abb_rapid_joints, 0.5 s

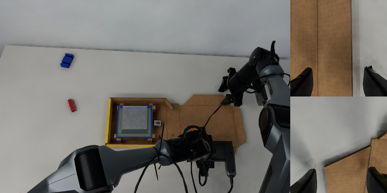R joints -6 132 -101 15 68 75, 442 -293 24, -5 25 -97, -100 -5 4, 49. L joints -66 137 -110 2 42 21, 226 -221 30, 18 -37 -91, -98 -5 -17, 50. Camera 14 -31 821, 45 3 -89, 6 -100 0
T_ROB_R: MoveAbsJ [-5.8,131.9,-101.4,15.1,68.4,74.8], vmax, fine, tool0;
T_ROB_R: g_MoveTo 48.6;
T_ROB_L: MoveAbsJ [-65.7,137.0,-109.7,1.8,41.8,21.1], vmax, fine, tool0;
T_ROB_L: g_MoveTo 50.1;

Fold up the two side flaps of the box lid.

T_ROB_R: g_MoveTo 49.6;
T_ROB_L: MoveAbsJ [-65.3,137.7,-109.8,1.6,41.9,21.4], vmax, fine, tool0;
T_ROB_L: g_MoveTo 50.3;
